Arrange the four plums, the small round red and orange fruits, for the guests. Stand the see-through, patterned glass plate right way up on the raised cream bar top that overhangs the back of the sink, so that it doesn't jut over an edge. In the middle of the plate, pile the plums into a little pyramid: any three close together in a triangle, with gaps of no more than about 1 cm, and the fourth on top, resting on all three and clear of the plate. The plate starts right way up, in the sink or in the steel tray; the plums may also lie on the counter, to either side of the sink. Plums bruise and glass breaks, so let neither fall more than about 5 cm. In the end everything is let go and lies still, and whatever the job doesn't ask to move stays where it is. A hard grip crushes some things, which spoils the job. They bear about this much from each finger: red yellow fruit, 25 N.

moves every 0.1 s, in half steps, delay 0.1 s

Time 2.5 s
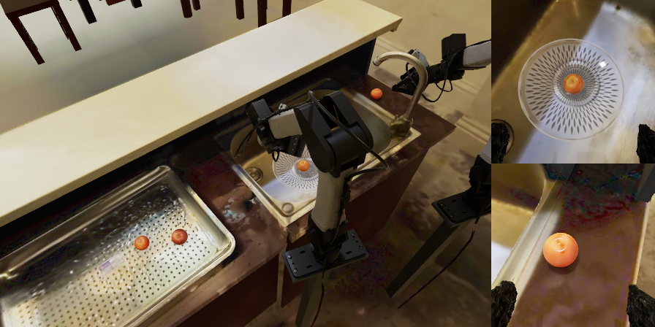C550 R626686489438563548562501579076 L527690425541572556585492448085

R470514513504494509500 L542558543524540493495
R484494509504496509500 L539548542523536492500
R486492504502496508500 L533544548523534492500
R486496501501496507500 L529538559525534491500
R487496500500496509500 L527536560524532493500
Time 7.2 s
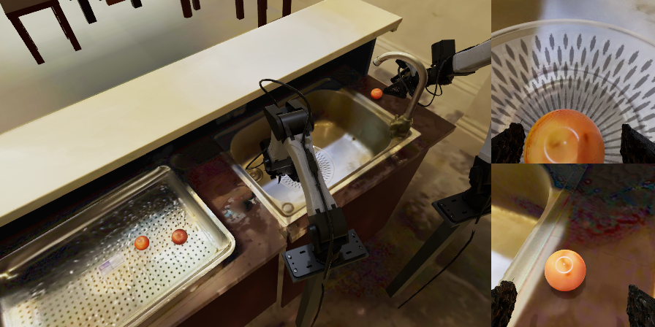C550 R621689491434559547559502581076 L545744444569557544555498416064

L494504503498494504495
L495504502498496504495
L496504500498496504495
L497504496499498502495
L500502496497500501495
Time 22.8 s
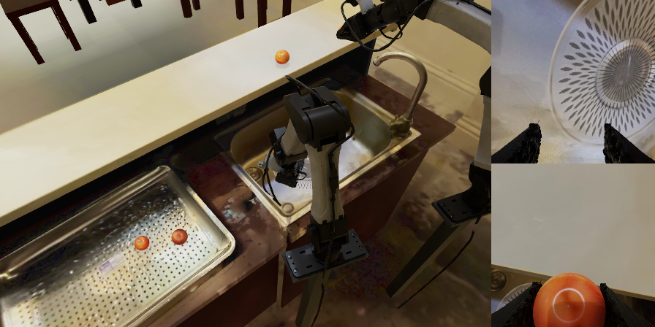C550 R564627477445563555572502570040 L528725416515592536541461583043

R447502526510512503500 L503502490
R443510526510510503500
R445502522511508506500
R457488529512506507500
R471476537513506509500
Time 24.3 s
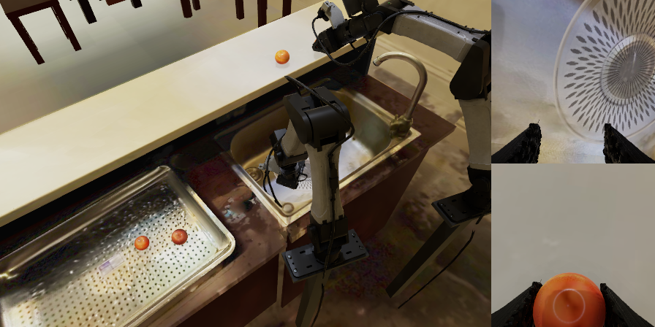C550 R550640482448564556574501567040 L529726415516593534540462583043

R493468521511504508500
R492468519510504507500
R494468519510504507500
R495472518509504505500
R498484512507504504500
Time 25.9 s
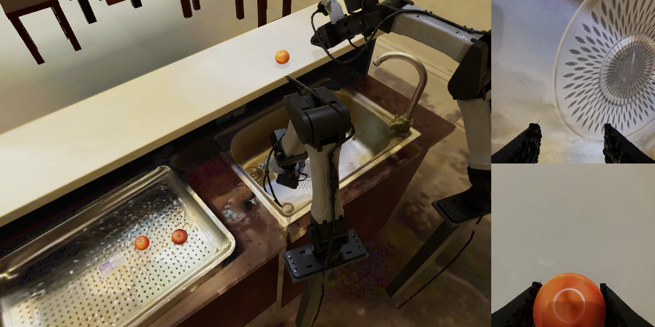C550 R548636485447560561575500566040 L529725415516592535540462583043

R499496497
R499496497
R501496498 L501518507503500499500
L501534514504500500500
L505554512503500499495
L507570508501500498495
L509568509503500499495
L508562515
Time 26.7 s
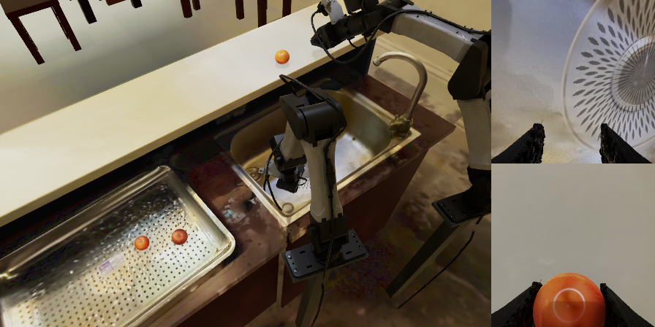C550 R548636485447560560575500566040 L529732414517593533540463584038

L508552523504500500500
L507548524
L506532526
L504528530506500501500
L507528529
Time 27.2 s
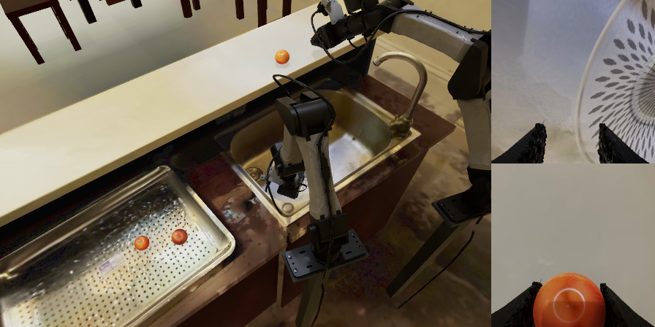C550 R548636485447560560575500566040 L530740414517593532539463584037

L507530524
L508528523
L508526523
L509526525
L508526523
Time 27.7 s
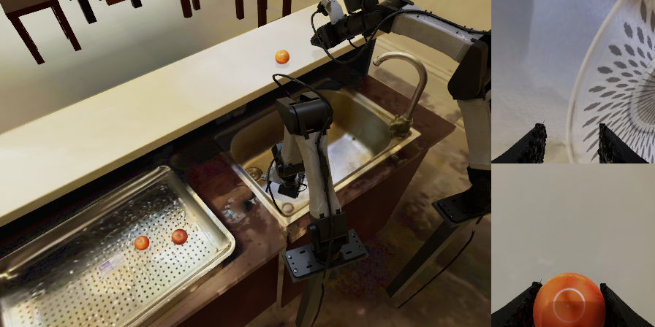C550 R548636485447560560575500566040 L531743417518593533539463584037

L507526520
L505522516
L504518514
L502516513
L503516511
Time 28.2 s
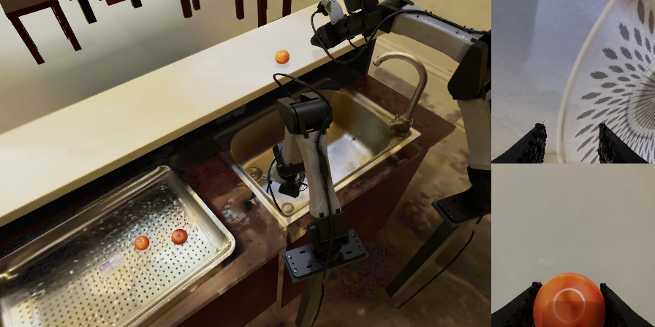C550 R548636485447560560575500566040 L532744418518593533539462584037

L503516511
L503516511
L502514508
L501508507
L499504506
L500504504
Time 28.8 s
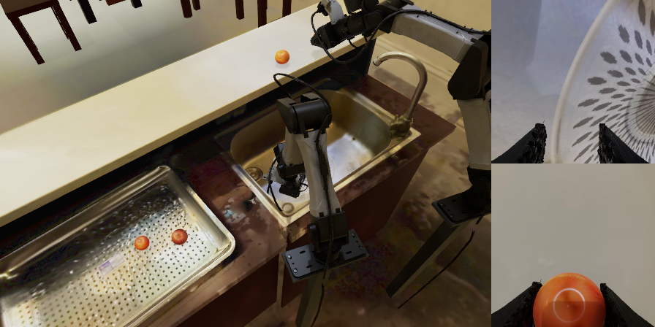C550 R548636485447560560575500566040 L532746419518592534539462584037

L500504500
L501504498
L501504498
L501504498
L501504498498502499463
L501504498500502500463
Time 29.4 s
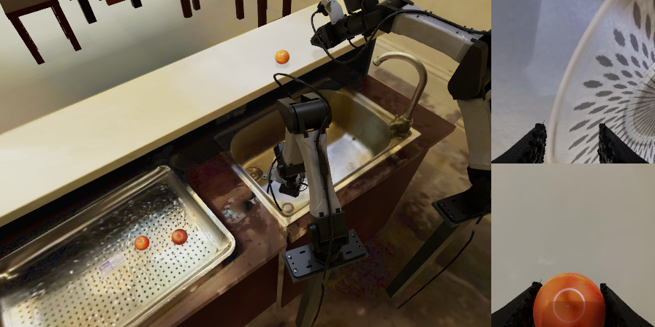C550 R548636485447560560575500566040 L532746420517592535539461583031

L500502496497502501475
L500506487494500499475
L502506483493500501476
L503484490503500495490
L506460497514502491490
L509430500525502484490
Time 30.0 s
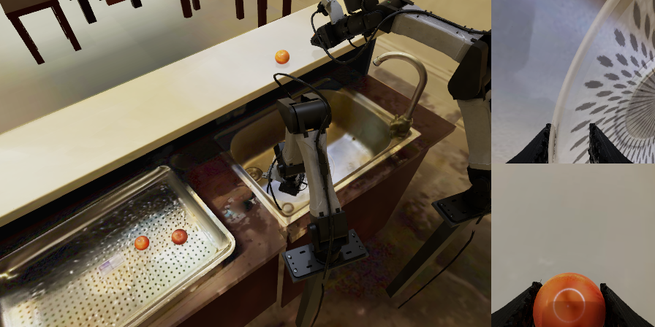C550 R548636485447560560575500566040 L532745422517591537539459582024

L510400503534502480490
L509386509539502478480
L508382511541502479485
L508382507541502479489
L506378506544502478491
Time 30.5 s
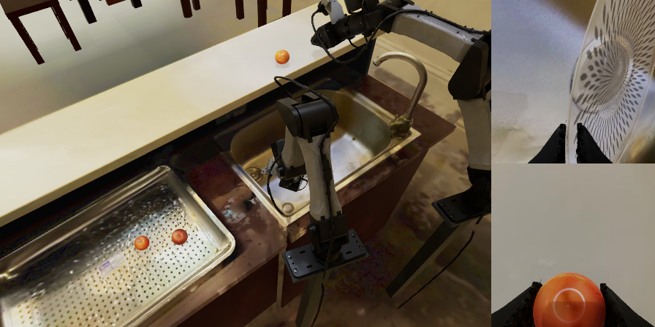C550 R549636485447559561575500566040 L533730422525581553535441573008

L504404509536502483493
L505432512527502487495
L507448520524504490500
L507448524523504492500
L507448524524506493496
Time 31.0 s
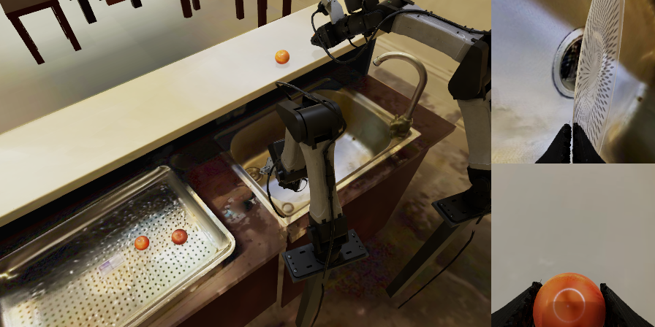C550 R549636485447559561575500566040 L533723420528575559530434569004

L507448524524506493496
L506448526523506494496
L506450531523506494496
L507454533522508496496
L506462531521508495496
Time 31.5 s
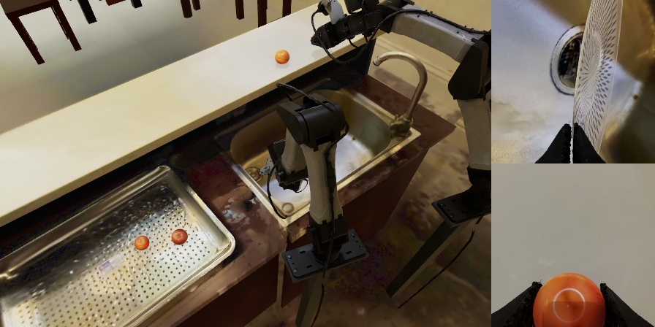C550 R549636485447559561575500566040 L533721419529574561528433568004

L505472525517506498496
L502480522513504500496
L498486517509502500496
L496492512
L498496508
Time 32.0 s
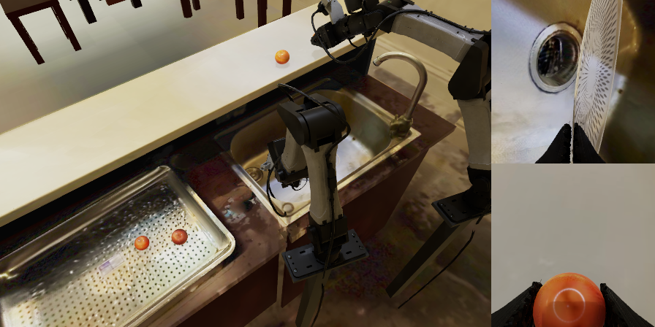C550 R549636485447559561575500566040 L535717422533569565528427563004

L496498507
L496498507
L497498505
L497498505
R493516508 L499478493497500496496
R487530516 L502456479493502492496
R488534514 L504432468492502489496
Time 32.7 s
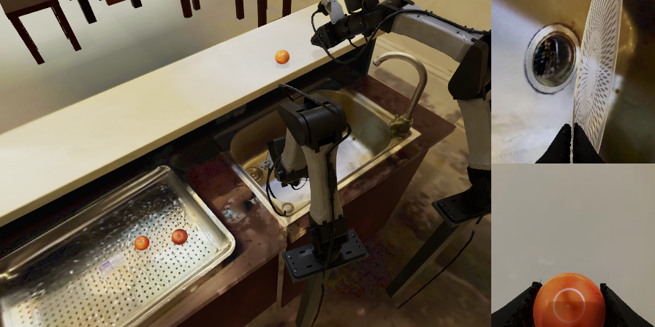C550 R549636485447560560575500566040 L534714422533568566528426562004

R488538514 L506424460491504486496
R488532514 L513456459487506486496
R488520514 L518466450484506487496
R485508515504500505500 L520466447484508487496
R488508514504500505500 L518468450486506488496
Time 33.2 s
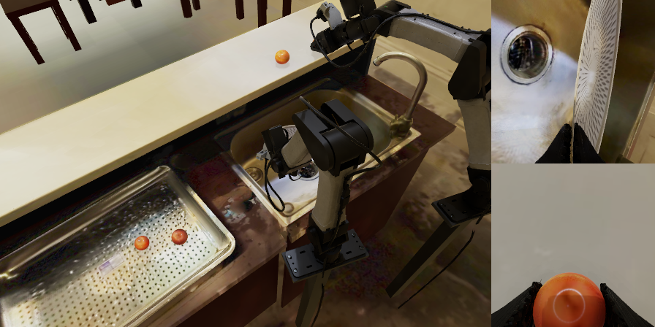C550 R549641485449562559575500566040 L532699420534564569524423559004

R488506514504500505514 L518456450491508491496
R488506514504500505511 L520450447492508489496
R489504512505500503505 L521462452491510491496
R490506510 L523456449492510489496
R490508510 L528454445492512489496
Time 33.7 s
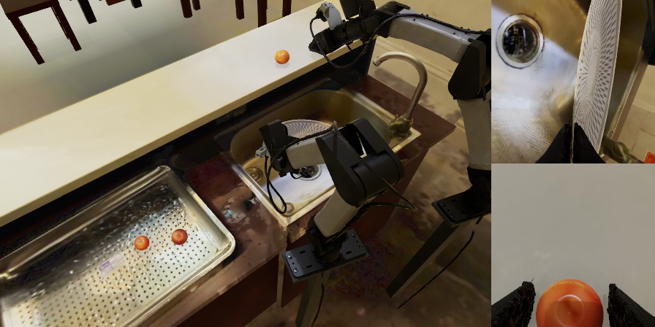C550 R548641486448561560575500566051 L532686414536561571522421557004

R493508510 L528464449491510491496
R493508508 L531458446494512490496
R494512506 L534452441495512488496
R496516503 L529464445492510489496
R500502500 L532456445495510488496
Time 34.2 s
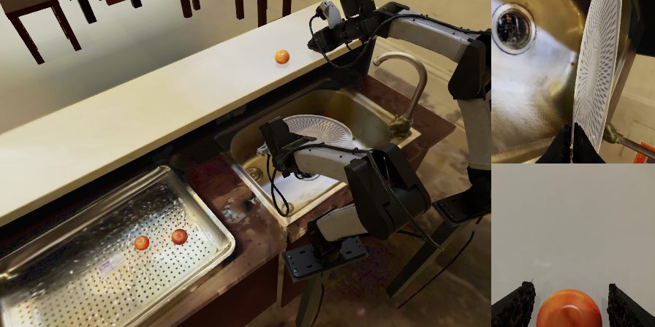C550 R547639486447558561575500566051 L533676407536559572522419555004

R504490497495500497500 L537452440495512488496
R504488497 L536464447495512488496
R518472480 L540452442498512487496
R531468460494500494500 L543446437499510486496
R556464451492502493500 L540436435500508487496
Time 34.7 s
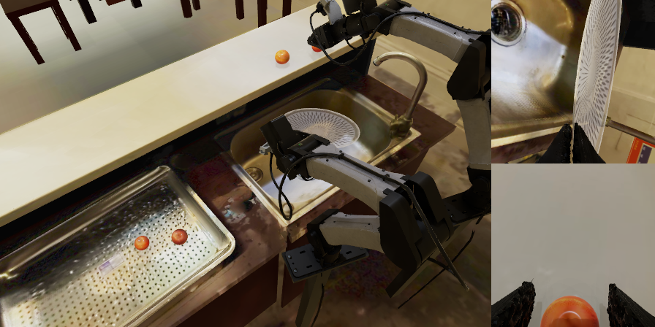C550 R548637486447558561575500566051 L535664398536556575522417551004

R579446447496504495500 L540430440505508487496
R586432451498506499500 L539438448503508486496
R594434465498508499500 L536440454503506486496
R599450476496512498500 L530436457503502486496
R599470481493512496500 L525432461507500488496
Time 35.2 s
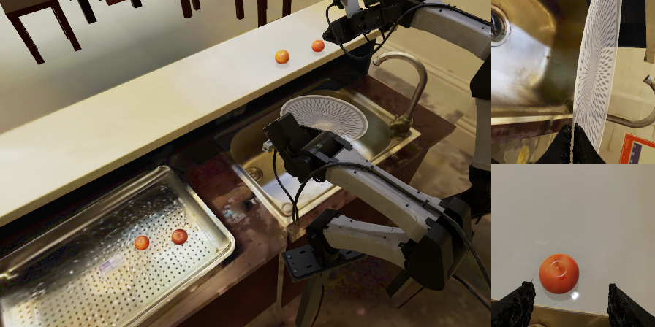C550 R559628480449558563577500563051 L536650392532550581523413544004

R601478482491512495500 L513430471508498489496
R601476482493512496500 L506430476508496489496
R596472479495510497500 L501436482508494486496
R596472477495510497500 L488440493505492487496
R594470478496508498500 L476446503505490487496
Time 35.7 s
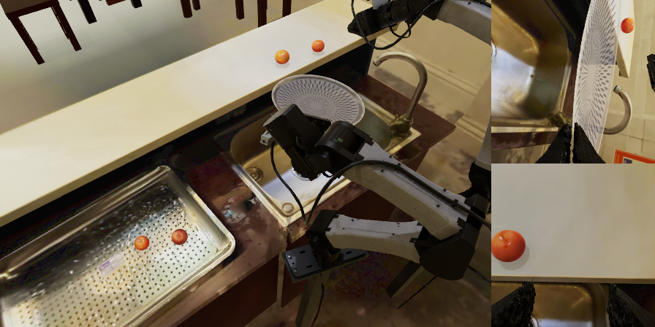C550 R577624481456560567584500555051 L532634388520542589524410537004

R591476479495508497500 L467452510504490484496
R590478480495508497500 L453462520501486482496
R587480479495508497500 L439466528500484484496
R588482477495510497500 L429464534502482488496
R563486475495506497500 L442476528500486491496
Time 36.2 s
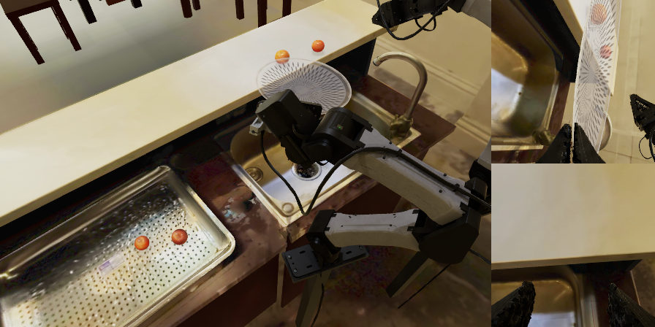C550 R595620483463559572589500546051 L524624390511538592519408535004

R563484475496506498500 L435480531498482495496
R570484476496506498500 L426480535497480496496
R587484479496510500500 L413474544497476496496
R593478480497512501500 L406474552499476497496
R591478479497510501500 L406476556501474498496
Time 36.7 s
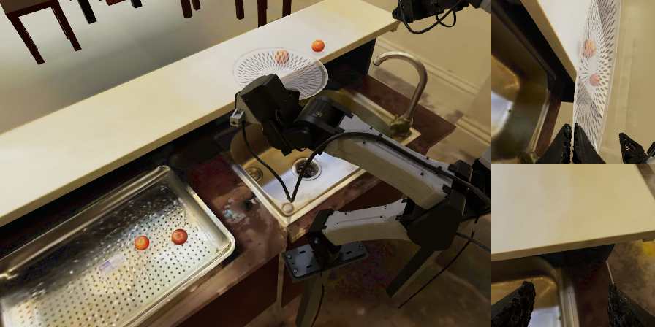C550 R610617484470559575593499538051 L512619396503537593512407536004

R583480477496508498500 L409476555500474500496
R553490474 L407476559502474501496
R522494471 L405472562504472505496
R503492470496494500500 L406474561504472505496
R498490470497494501500 L406476565506470506496
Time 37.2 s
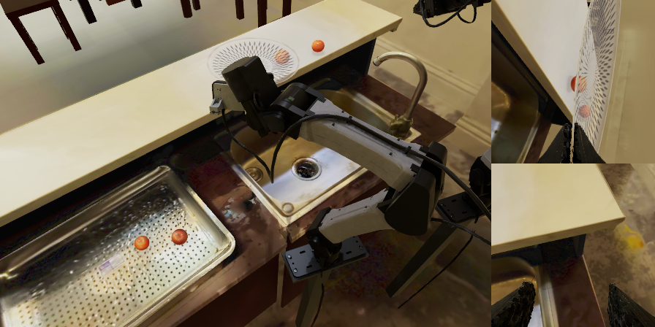C550 R623615485476559577595499530051 L498617406495537593504407537004

R498490470 L404476569506470506496
R497490471 L408476566507470508496
R499492477 L408484569507470508496
R499500486 L409490571509470509496
R499504493 L416490568509474509496
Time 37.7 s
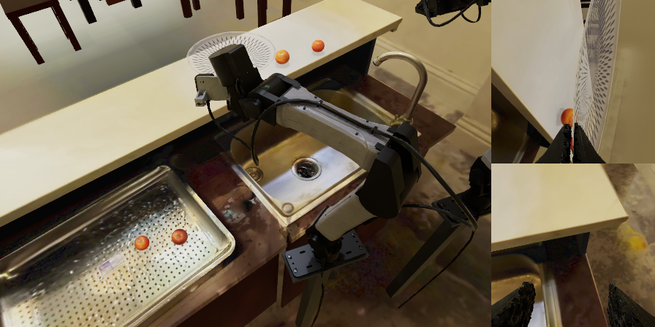C550 R623614482474558577595499533051 L487619417487537592496407537005

R501504498 L421500566509476509496
L427504559508476511496
L436504556509478512496
L443498547509480514496
L452504538507484513496
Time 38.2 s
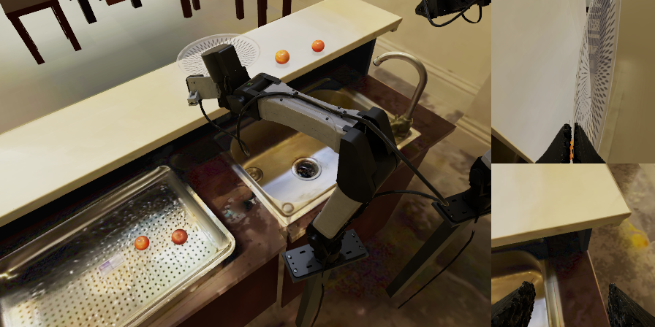C550 R623614481473560576594500533051 L480625427483538591490407537005

L460510528505484512496
L463514523505486512496
L466520520502486513496
L468528521501486510496
L469530520500488509496
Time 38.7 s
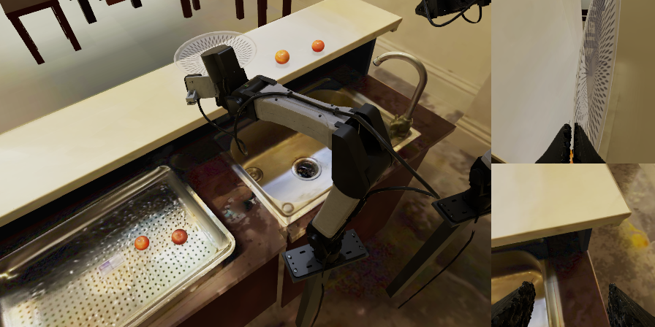C550 R623614481473560576594500533051 L478626430481535592491406534005

L469532520498488508496
L467530519498486508496
L470524518500486509496
L471518516500486509496
L470514513501488510496
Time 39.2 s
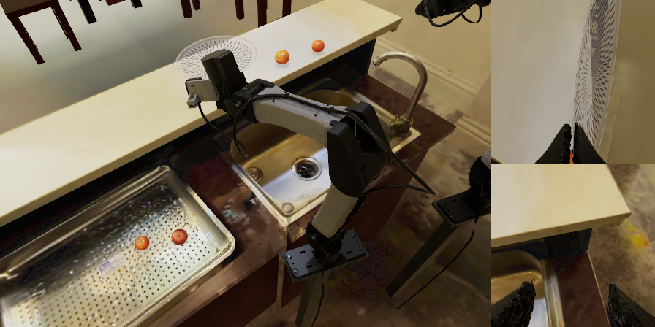C550 R623614481473560576594500533051 L478629431482537591490407535005

L468512512501486512496
L468512512501486512496
L468512512500486509496
L472510510500488509496
L477504506501490507496
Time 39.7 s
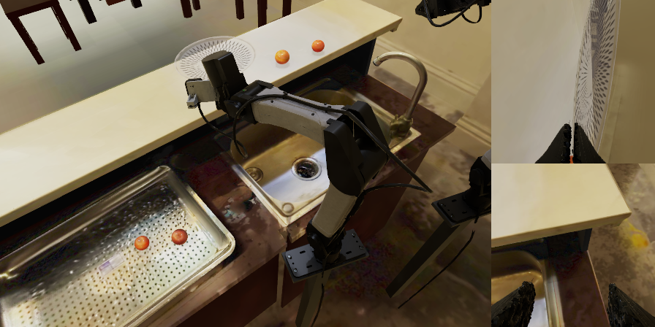C550 R623614481473560576594500533051 L476631432480536591491407535005

L484496500501492507496
L491490500502494505496
L496492500
L500494500
L503496499
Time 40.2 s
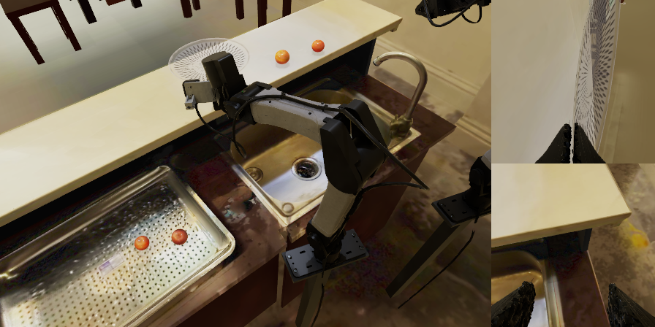C550 R623614481473560576594500533051 L474632433475536590492407535005

L503498499
hold
L504510502502502501496
L505524503
L505534503
L506538501
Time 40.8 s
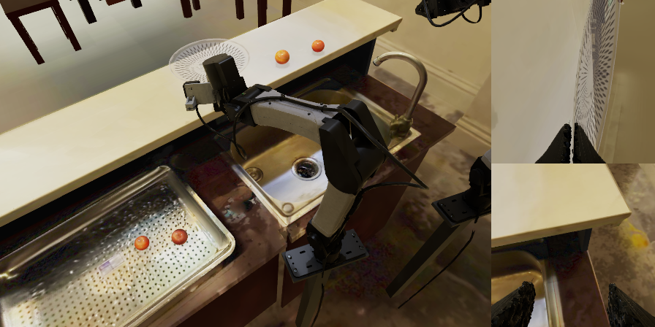C550 R623614481473560576594500533051 L474635433475536590492407535005

L504538500499502497496
L503538499499502497496
L505550496493502492496
L508568493485502485496
L515594485477502476496
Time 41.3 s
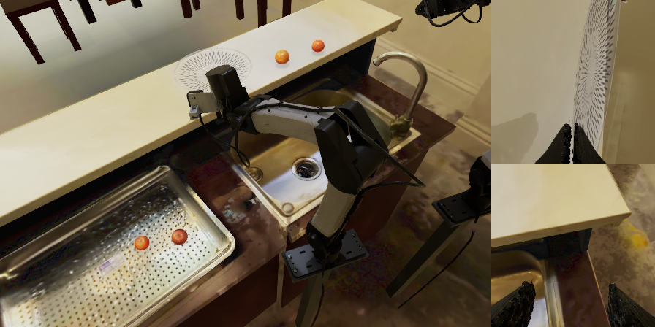C550 R623614481473560576594500533051 L475640433475536590492407535005

L521620477467502469496
L521618477468502467522
L523616478468502467522
L521616477467502469516
L522620476466502466500
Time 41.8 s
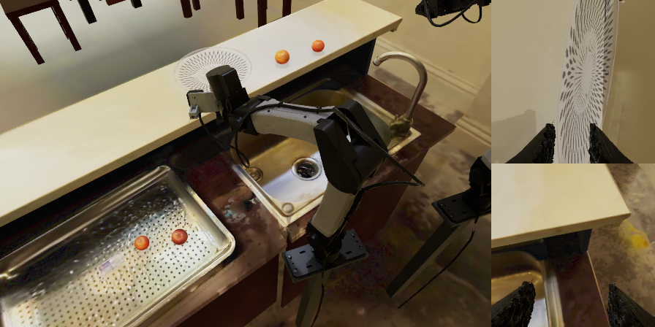C550 R623614481473559576594500533051 L475639433475534591493406533025

L523624474464502465500
L523624474464502465500
L531616455464500465500
L538604434464500465500
L548590410464502462500
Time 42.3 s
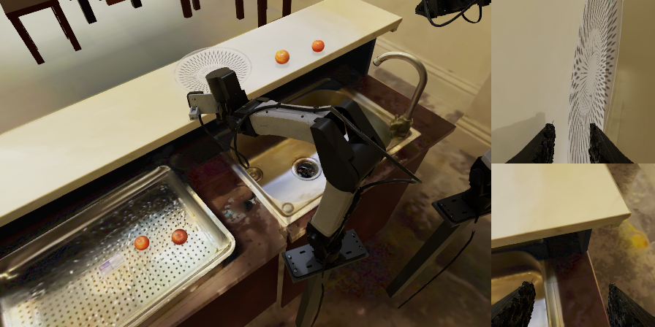C550 R623614481473559576594500533051 L475641433477534591493406533025

L554574393463500459500
L552570399464500462500
L551532398470500468500
L547492391479500475500
L543492412480500478500
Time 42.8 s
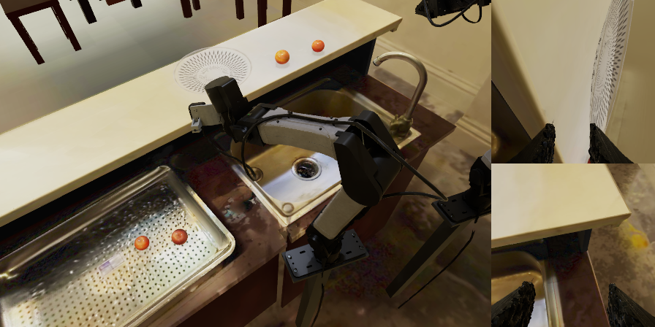C550 R623614481473559576594500533051 L478641420478539589487408537025

L540500442484504480500
L539518471484506480500
L532526479484504480500
L529522479484504483500
L527520480486502483500
